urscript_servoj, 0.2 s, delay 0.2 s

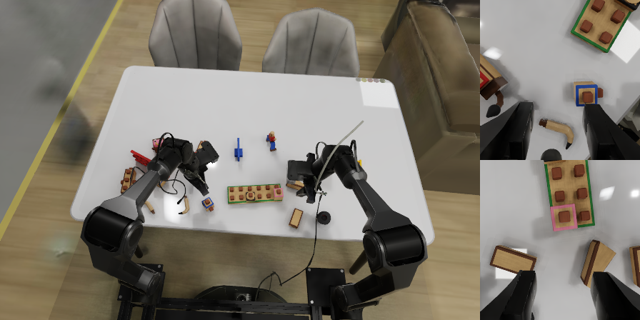R joints 15 94 -72 14 61 -75, 310 -152 126, 5 26 -97, 100 -3 4, 41. L joints -18 97 -72 -7 64 37, 306 167 124, 12 -15 -98, -84 -55 -1, 37. Camera -101 13 960, 51 4 -86, 7 -100 0
servoj([0.2571, 1.6456, -1.2569, 0.2492, 1.0614, -1.3171]) # right
rq_move(146) # right
servoj([-0.3087, 1.6944, -1.2528, -0.1138, 1.1176, 0.6463]) # left
rq_move(157) # left

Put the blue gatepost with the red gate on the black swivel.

rq_move(143) # right
servoj([-0.1363, 1.7169, -1.2627, -0.0549, 1.1656, 0.5669]) # left
rq_move(143) # left
